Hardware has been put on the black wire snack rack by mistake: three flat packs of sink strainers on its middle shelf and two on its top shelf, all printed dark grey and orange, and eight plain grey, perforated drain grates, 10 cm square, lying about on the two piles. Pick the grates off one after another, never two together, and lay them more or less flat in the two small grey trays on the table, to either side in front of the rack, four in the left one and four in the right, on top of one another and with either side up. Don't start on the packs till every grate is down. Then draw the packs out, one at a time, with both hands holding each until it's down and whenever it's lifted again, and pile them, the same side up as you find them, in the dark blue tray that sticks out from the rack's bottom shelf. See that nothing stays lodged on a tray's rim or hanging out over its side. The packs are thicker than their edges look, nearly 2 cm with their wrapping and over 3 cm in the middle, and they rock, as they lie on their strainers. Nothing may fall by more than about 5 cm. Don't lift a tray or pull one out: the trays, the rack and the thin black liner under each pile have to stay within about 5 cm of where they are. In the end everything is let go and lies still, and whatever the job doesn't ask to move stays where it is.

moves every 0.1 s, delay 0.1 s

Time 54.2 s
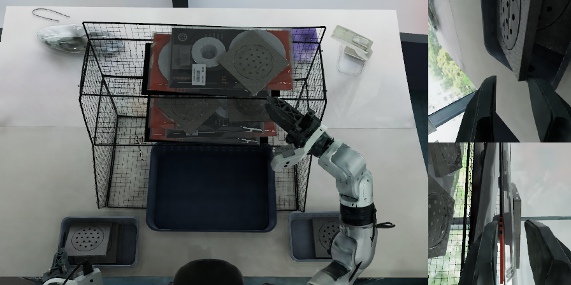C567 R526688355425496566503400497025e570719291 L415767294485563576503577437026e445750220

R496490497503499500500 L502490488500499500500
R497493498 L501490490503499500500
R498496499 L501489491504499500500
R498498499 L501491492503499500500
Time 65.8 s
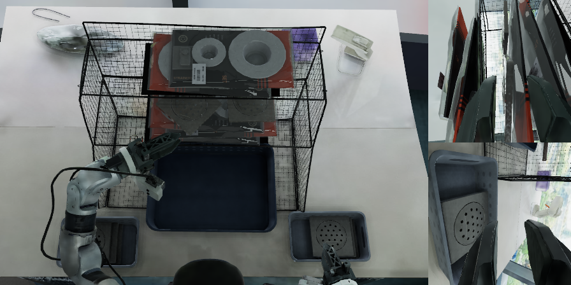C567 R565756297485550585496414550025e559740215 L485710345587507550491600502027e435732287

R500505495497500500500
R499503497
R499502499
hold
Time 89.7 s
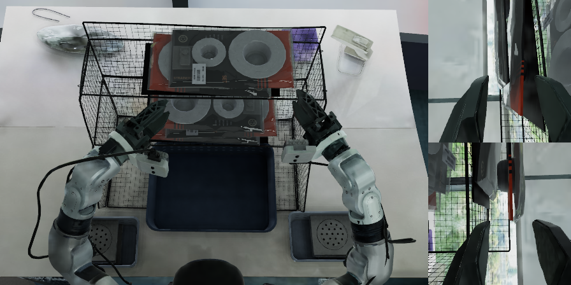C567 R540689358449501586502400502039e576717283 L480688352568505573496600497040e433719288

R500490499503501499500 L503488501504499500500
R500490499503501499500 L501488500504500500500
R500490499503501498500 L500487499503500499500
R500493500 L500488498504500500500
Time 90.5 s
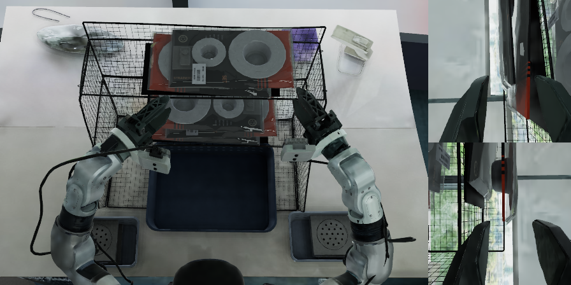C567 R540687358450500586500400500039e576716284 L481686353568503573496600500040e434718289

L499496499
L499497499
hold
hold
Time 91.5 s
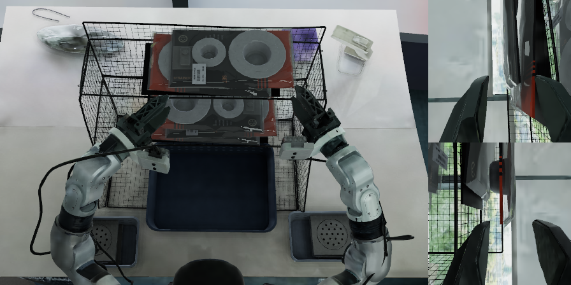C567 R539687360450500587500400500039e575716286 L481685352568502573496600501040e435717289

R495502513
R495501513
R495502512501500500500
R495502512
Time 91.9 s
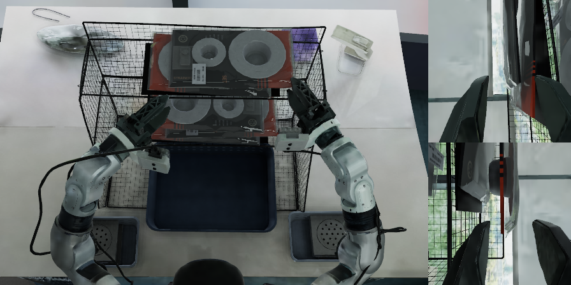C567 R537687364450500587500400500039e572716289 L481685352568502573496600501040e435717289

R495500510
R494499509
R496501506500499501460
R497503503500499501460
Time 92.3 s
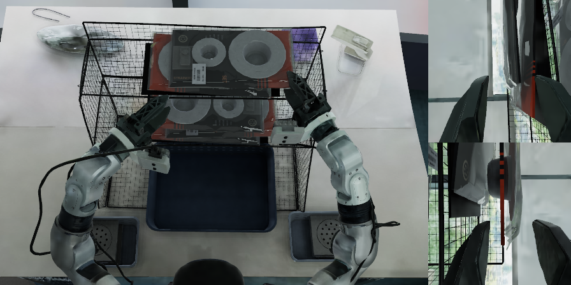C567 R535687367450499587500400499024e570715291 L481685352568502573496600501040e434717289

R498502501500499500476
R498500500501499500480
R498500500501495502480
R498501499500492503481
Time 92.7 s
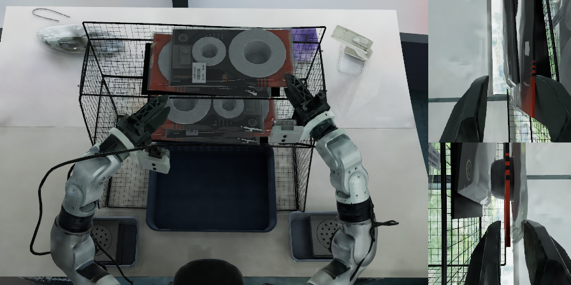C567 R536688368450500587500400500020e569715291 L481685352568502573496600501040e435717289

R498502499500489504490 L504501504
R497502498500488504490 L507502507
R496502498500491503490 L510503511
R496501498500495502490 L510504511
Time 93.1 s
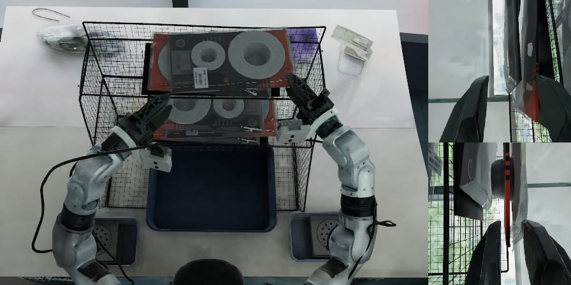C567 R536689368442497581504400500020e568715293 L483684354568502573496600501040e436717290

R496500498500497501490 L507503509
R495500498 L505503508
R495500499 L506503507
R495500499 L507502507
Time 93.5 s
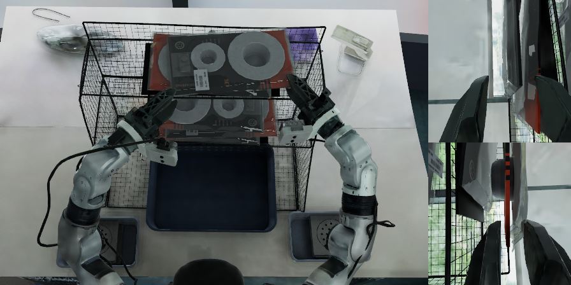C567 R536689368441497580504400500020e568715293 L485685357568502573496600501040e438717292

R496500499 L507502507
R498500499 L507501507
L505502505
L503502503500499500460
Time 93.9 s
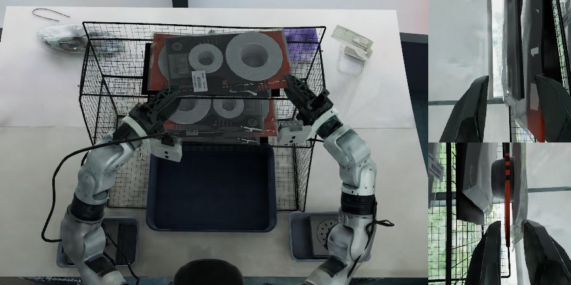C567 R535689368440497580505400500020e568715293 L486685358568502573496600501040e440716293

L503502502500500500460
L503502501500500500475
L503501501500500500482
L503501500500500500482
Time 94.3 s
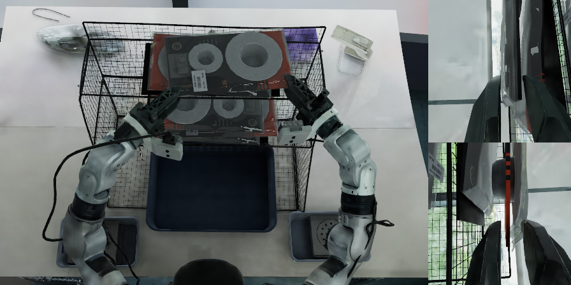C567 R535689368440497580505400500019e568715293 L486685359567502574496600501019e440716293

L503501500500500500482
L502500500
hold
hold
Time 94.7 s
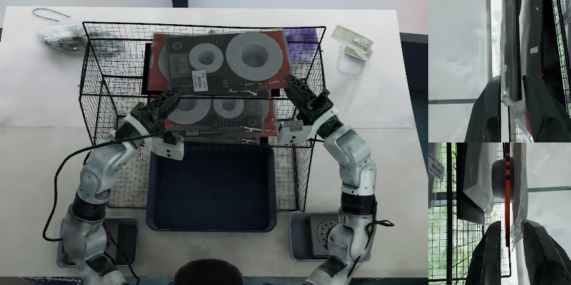C567 R536689368440497580505400500019e568715293 L486685359567502574496600501019e440716294

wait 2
R499495499 L501496499
R499492498 L501492498
R498489491 L500490491
R498490485 L500490485
R497492476 L500492476
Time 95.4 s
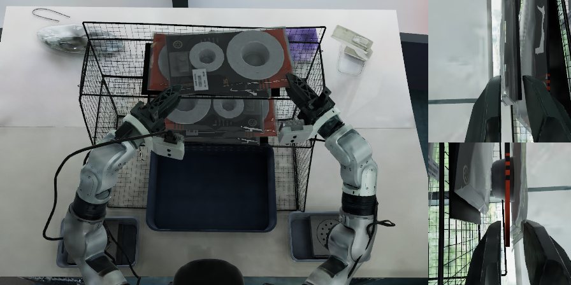C567 R536686366440497580505400500019e569715291 L487682357566502575495600501019e439716293

R497496472 L499496472501501499490
R497499468502500500490 L500499469502502499490
R497498466503501501490 L500499467504502500490
R498499465505501501490 L501499467505503500490
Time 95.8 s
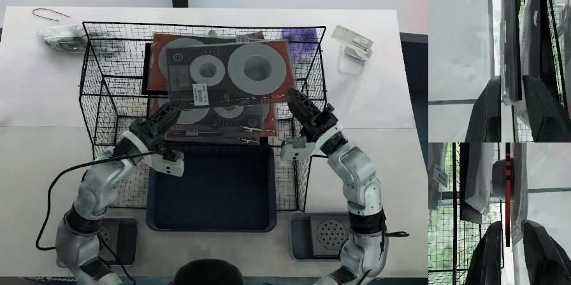C567 R536686356441496581504400499019e576717284 L487683348567502574495600503018e435718290

R499500465506501501490 L501501467506503500490
R499501467507501501490 L501503470506503499490
R499500469507502501490 L501502472506503499490
R500501471507502501490 L502503474506503499490
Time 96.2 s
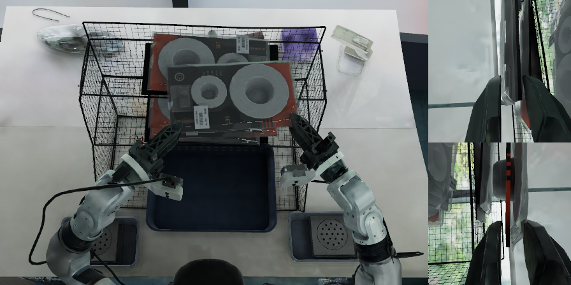C567 R537690345443492582505400493019e581721273 L487685338569499572493599508018e431722285

R500502471507502501490 L502505474507504499490
R500507469508503501490 L502510473507504499490
R500510467508503500490 L502512471507504499490
R501513467508504499490 L502516471507504499490
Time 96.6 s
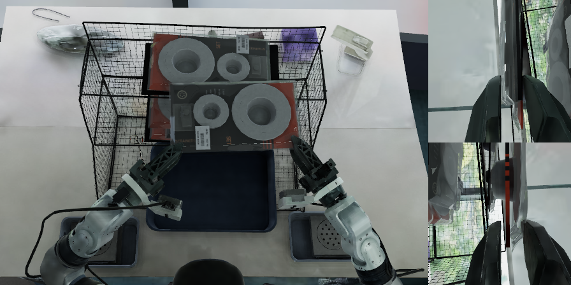C567 R538695335446486583508401489019e583728264 L488691330572495570493599514018e428727279

R500516468508504498490 L502518473506505499490
R500521472506503498490 L501523476504504500490e492519474
R499524475504503498490 L501525478503503500490e494520474
R498528478502502497490 L501529480502503501490
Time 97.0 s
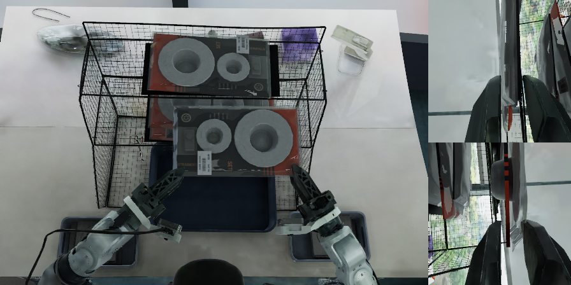C567 R538702326449482584508402484019e581738254 L489698323574492567495598517019e425734272

R498531481500502497490 L500531483500503501490
R498534484498502497490 L500534485498502501490
R497536487496501498490 L500536487497502501490
R497539490493501498490 L500538490495501502490
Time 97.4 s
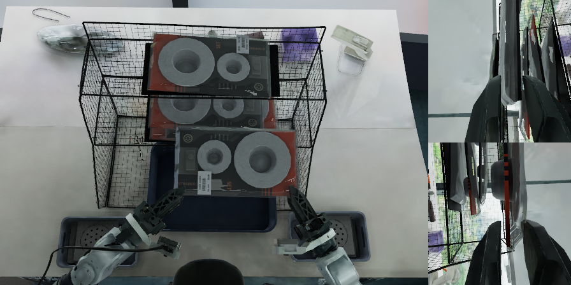C567 R538714319451484586507401485019e576746242 L488711317576492565497599515019e426743261

R496541493491500498490 L500539492493501502490
R496542495489500499490 L499540494490501502490
R495544497487500499490 L498543495488501502490
R493545500484499498490 L497544498485501502490
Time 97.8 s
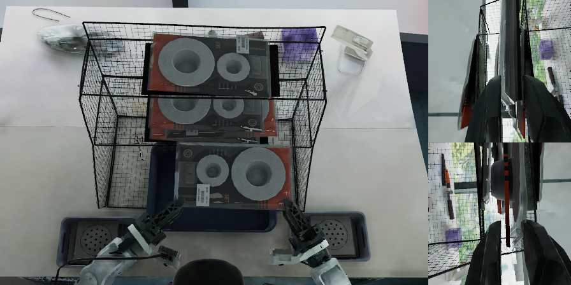C567 R537725317451491587506400493019e572747235 L487723315576497565498600506019e427748253

R493545502482499498490 L496544499484501501490
R491545504479499498490 L495545501481501501490
R490545505477499498490 L493545502479501500490
R488542506476499498490 L491542504477501500490
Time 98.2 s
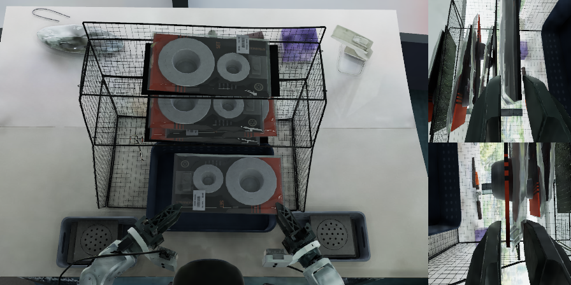C567 R534740318450511586503401515019e572748236 L484738317575510566499599486019e428749248

R487541507476499498490 L490540505476502499490
R487537506478500498490e499511521 L490537505477502499490
R487534506479500498490e496512521 L491534504479502499490
R489531504483500499490 L492530503483502499490
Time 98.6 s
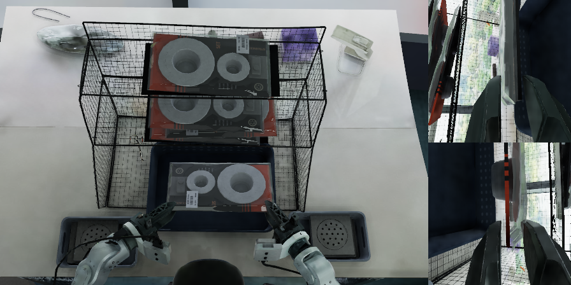C567 R530751322450533580501407538019e572751244 L480750321575524562501593463019e428748249

R490529503485500499490 L493527502485502499490
R492527502488500500490 L495525501488502500490
R493524502490500500490 L496522500490502500490
R495522501493500500490 L498520499493502500490
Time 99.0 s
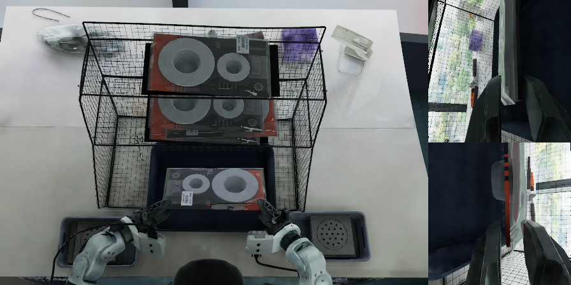C567 R527758324451543576500413549019e571753249 L477757323575531558502587451018e427748252

R495521500494500500490 L499519498494502499490
R497515499496500500490 L500513497496502499490
R497512499 L501510497497502500490
R498511499 L501509497
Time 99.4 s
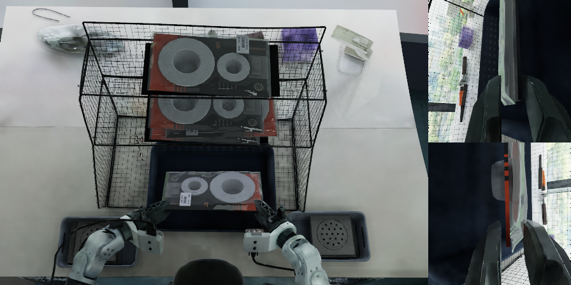C567 R527763325451546574500415553019e570754250 L476762324576533557502585448018e428749253

R498510499498499499490 L502508497
R498510499 L502509496
R498511499e495504498 L502509496
R498510498e495504497 L502508496
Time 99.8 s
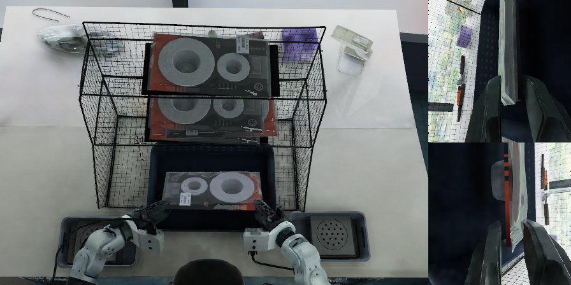C567 R526765325451547573500416554019e569755250 L476765324575533557503585447018e429749254

R498509498 L502507496
R498509498 L502508496
R498508497 L502506496
R498506497 L502504495
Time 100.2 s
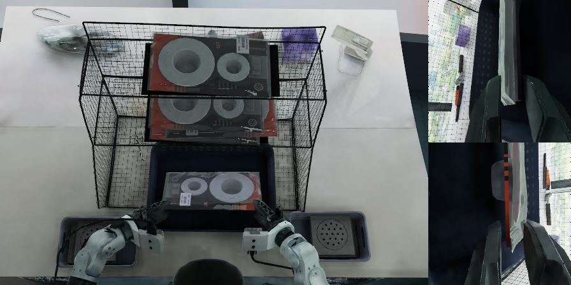C567 R526767326451547573500416554019e568756250 L476767325576533557503585447018e429750254

R498505496 L502502494
R498505496 L502502494
R498504496 L502502494
R498504496 L502502494
R498503497 L502501495
R498502498 L502500496
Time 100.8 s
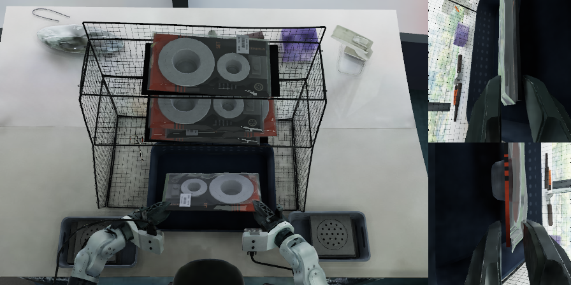C567 R526768325451548573499416554019e568756250 L476767324575534556502584446018e429750254

R499501498 L502499497
L503499497
L502499498
L502498499
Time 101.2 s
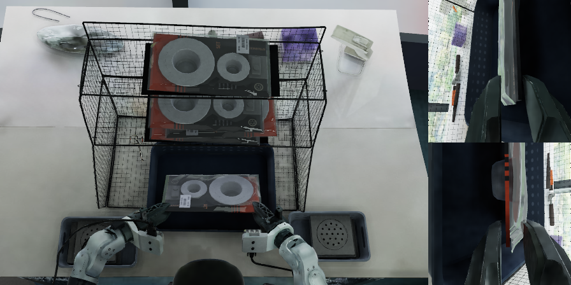C567 R526768325451548573499416555019e568756250 L476768324576535556501584446018e429750254

L502498499
L502498499
L502499499
L502499499
L502499499
L502499499
L502499499
L502499499
L502499499
R502496495495500500521 L496496496495500500523
R506493491490500499521 L491494492490500502523
R511488487492501500516 L481492492492499502517
R519486487497504500500 L471493497496495502500
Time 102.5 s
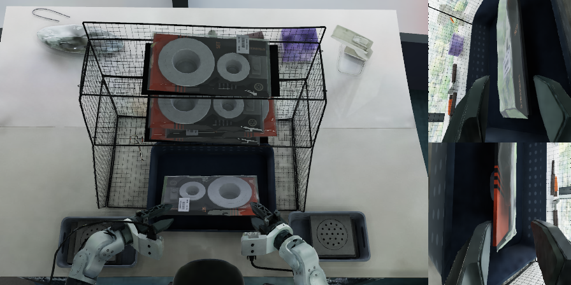C567 R526766322449553568497420560039e569754249 L476765319579537549499580441040e427747252

R516482488504502501500 L475486499505496499500
R513476493510500501500 L479481502511497498500
R508476500513500502500 L485480507514497497500
R506479504513500502500 L489484509513497496500
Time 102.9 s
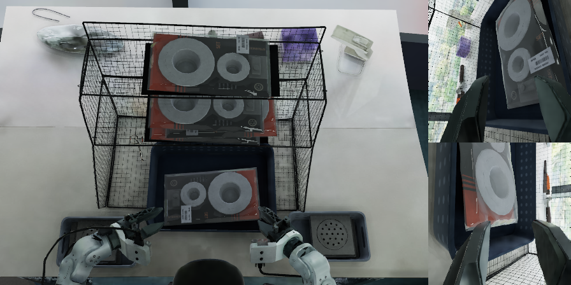C567 R529759318447545571497415552039e571752245 L472757317582527550502587450040e426745250

R505474508510500502500 L491481513508496499500
R507468511506501501500 L492475516504495502500
R511457520507499501500 L491464526503492504500
R515451527509498502500 L490457535505491504500
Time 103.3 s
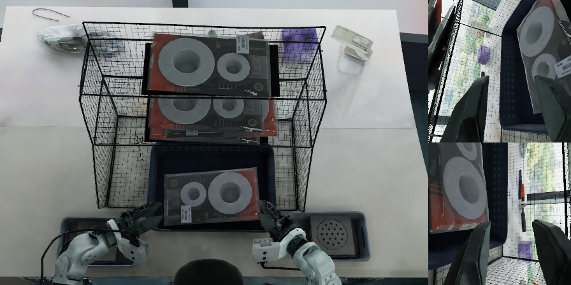C567 R528746321442534574497408540039e573751249 L473747320583521552502592460040e425743253

R520448531511498503500e510489538 L487454540507488505500
R521447531512498504500e508486537 L484454541508486505500
R520445532512499505500 L482455540507484506500
R519445532511499504500 L481452540508484506500
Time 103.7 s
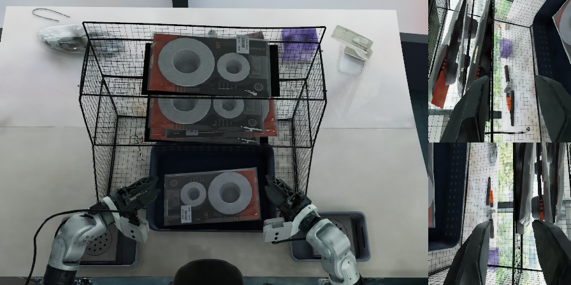C567 R530726331436519574497403522039e576746263 L473728330578517560499596473040e423736261

R518444533511500505500 L479454538507483506500
R517445533511500506500 L479456537506483506500
R514448534510500506500 L479459534505482506500
R511451534509500506500 L478461534505481505500
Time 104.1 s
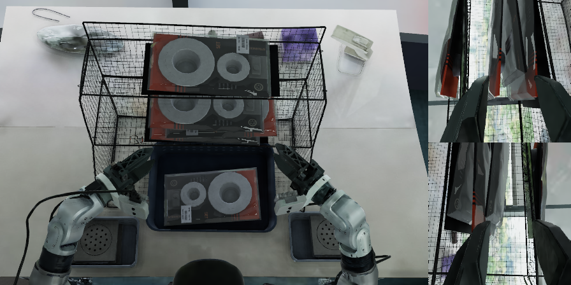C567 R532704341431502573501400504039e575738277 L471709339571515569493599486040e424728270

R507468528504501505500 L478464532505480505500
R506485522501502503500 L479466530504481505500
R506495515499503502500 L480477524502484503500
R505495513499503502500 L483483524501485502500
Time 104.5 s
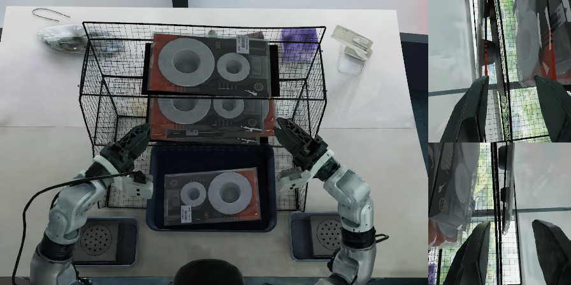C567 R531697348430497571504400499039e573732285 L471696345561514578486599493040e426721277

R504494512500503503500 L486484524501486501500
R504494511500503503500 L487484522501487500500
R504494510500504502500 L486490522500488499500
R504493510500504502500 L487493521500489498500
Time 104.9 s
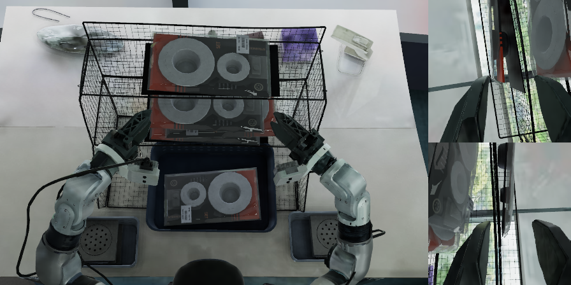C567 R529696350429497571504400499039e571731287 L472692350555514582483598494040e429718282

R505494509499503502500 L486494517500491498500
R506495509499503503500 L486494516500491497500
R505495509499503502500 L487493515500492497500
R505495508500503502500 L488493513500492497500
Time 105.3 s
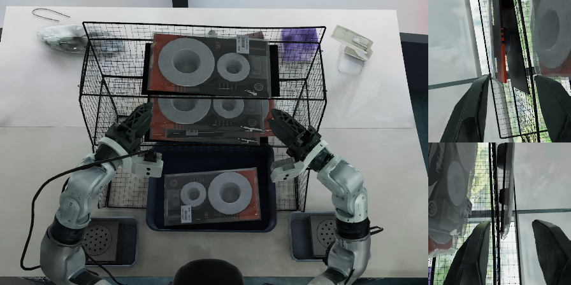C567 R528696352429497571504400499039e571730288 L473692353554514583483598494040e431718284

R507495506500504502500 L487494514500492497500
R508495505499504503500 L488494514500492497500
R508495504500503502500 L487493513501493497500
R508495505499503503500 L487494513501493497500
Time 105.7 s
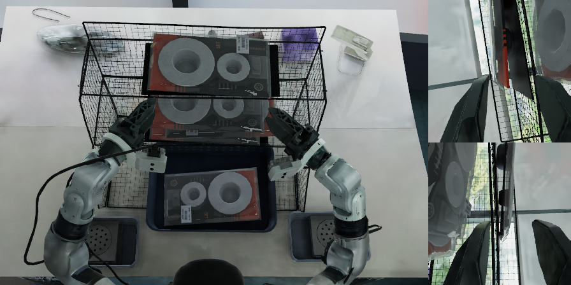C567 R527696352430497571503400499039e570730289 L473692355553515583483598494040e432717286

R508495504499503502500 L488494513501493497500
R507495503500503502500 L487493511500493497500
R505496502 L486493509500493498500
R503497501 L485493508500493498500
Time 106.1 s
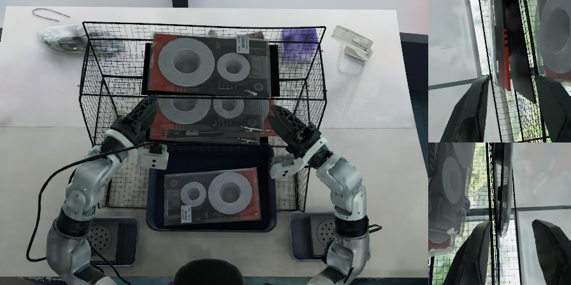C567 R529695353431496572505400499039e570730289 L474692356553514584483598494040e433717287

R502498500 L486494508500493497500
R501499500 L486494507500493497500
L486494507501493497500
L489494505501495498500
